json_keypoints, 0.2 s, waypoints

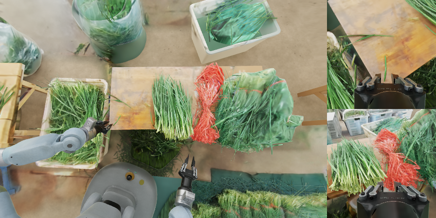R 472 -322 659, 79 -1 -61, -1 -100 0, 26. L 481 198 563, 34 -8 -94, -23 -97 0, 26. Camera 544 -134 1495, 15 5 -99, 35 -94 0
{"right": {"points": [377.2, -320.9, 732.2, 472.2, -298.3, 658.6, 471.9, -344.7, 658.6]}, "left": {"points": [440.1, 206.8, 675.5, 475.3, 175.1, 562.9, 485.8, 220.0, 563.0]}}

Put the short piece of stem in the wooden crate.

{"right": {"points": [377.3, -320.7, 732.5, 472.1, -298.2, 658.8, 471.8, -344.4, 658.8]}, "left": {"points": [440.1, 201.6, 666.7, 474.6, 168.7, 554.2, 485.3, 213.0, 553.8]}}
